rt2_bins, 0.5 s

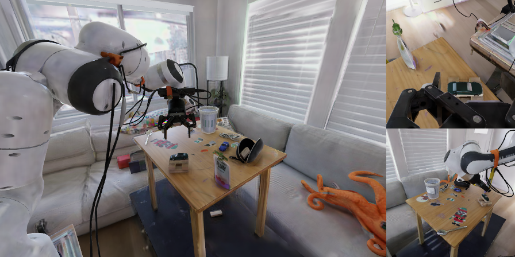R 475 -9 128, -52 -60 -61, -73 68 -4, 88. Camera 124 -454 402, 64 66 -39, 71 -71 -2

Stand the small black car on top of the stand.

0 128 128 128 128 128 127 0
